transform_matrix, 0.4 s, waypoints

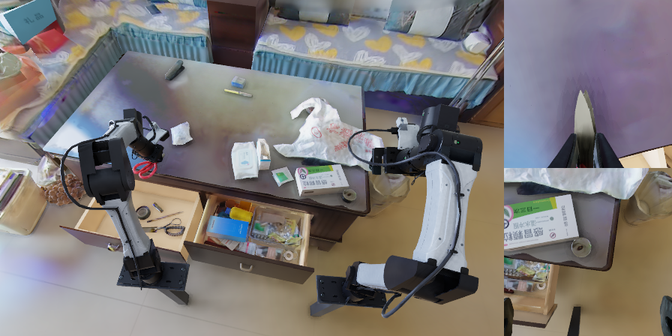R 269 -351 629, 47 0 -88, 3 -100 2, 98. L 416 398 369, 27 -15 -95, -34 -94 5, 13. Camera -177 10 1217, 57 2 -82, 7 -100 3
right matrix: 0.883 0.025 0.469 0.269 0.031 -1.000 -0.004 -0.351 0.469 0.019 -0.883 0.629; gripper: 0.098
left matrix: 0.902 -0.339 0.268 0.416 -0.309 -0.939 -0.149 0.398 0.303 0.051 -0.952 0.369; gripper: 0.013

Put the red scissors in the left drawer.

right matrix: 0.883 0.026 0.469 0.269 0.031 -1.000 -0.004 -0.351 0.469 0.018 -0.883 0.630
left matrix: 0.900 -0.273 0.339 0.319 -0.250 -0.962 -0.111 0.524 0.357 0.015 -0.934 0.397; gripper: 0.000
